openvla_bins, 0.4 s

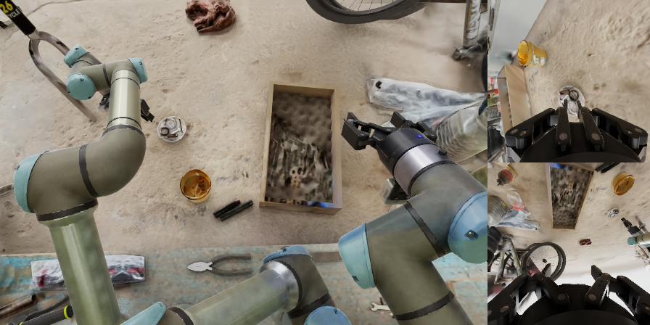R 248 -90 609, -8 -56 83, -100 0 -10, 88. L -358 -170 1170, 52 52 68, -77 -7 64, 21. Camera 1140, 3 -38 -92

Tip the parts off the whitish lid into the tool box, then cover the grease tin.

128 128 128 128 128 128 255 126 121 156 128 128 128 62
